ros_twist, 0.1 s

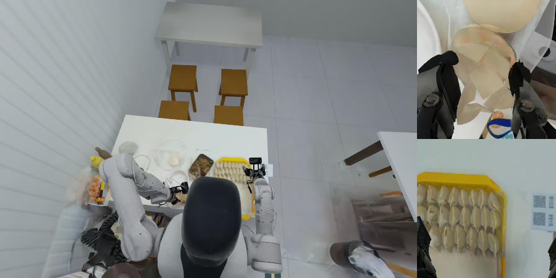R 461 -258 217, 81 9 -58, 13 -99 3, 120. L 242 196 101, 13 -32 -94, -93 -37 0, 44. Camera 30 -1 1364, 46 3 -89, 10 -99 2

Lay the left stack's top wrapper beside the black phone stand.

right_twist: {linear: {x: 0.000, y: 0.000, z: 0.000}, angular: {x: 0.00, y: 0.00, z: 0.00}}
right_gripper: {position: 0.120}
left_twist: {linear: {x: 0.047, y: 0.119, z: 0.035}, angular: {x: 0.02, y: 0.01, z: 0.59}}
left_gripper: {position: 0.042}
